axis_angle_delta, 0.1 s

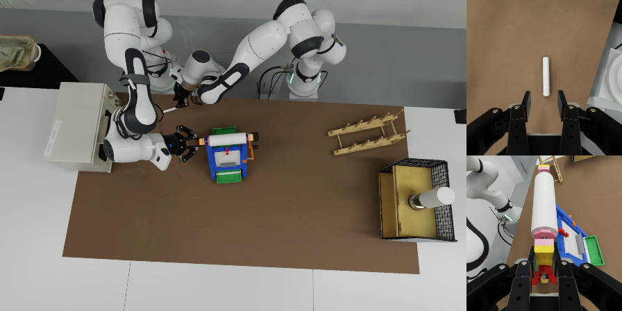R 510 -102 322, -31 73 -60, 93 11 -35, 25. L 232 -257 62, 19 -44 -88, -94 -34 -3, 39. Camera 875 42 1449, -27 -1 -96, -4 100 0

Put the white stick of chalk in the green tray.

right position: 0.0 0.0 0.0; rotation: -0.62 0.48 -0.62 0.1; gripper: 0.0
left position: -0.1 -0.7 -0.5; rotation: -0.82 0.56 0.11 1.9; gripper: 3.9
